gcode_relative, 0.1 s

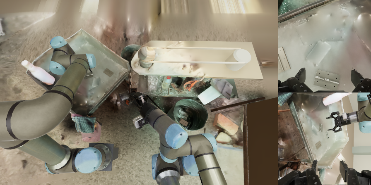R 301 37 783, 65 54 -53, 51 21 83, 46. L 543 406 568, -9 -12 -99, -52 85 -5, 88. Camera 77 0 1461, 35 2 -94, 2 -100 -1

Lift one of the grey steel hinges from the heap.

T1 G91 G1 X0.0 Y0.0 Z0.0 A0.0 B0.0 C0.0 S45.4
T2 G91 G1 X8.4 Y4.7 Z-15.0 A1.5 B-1.5 C-3.1 S87.6
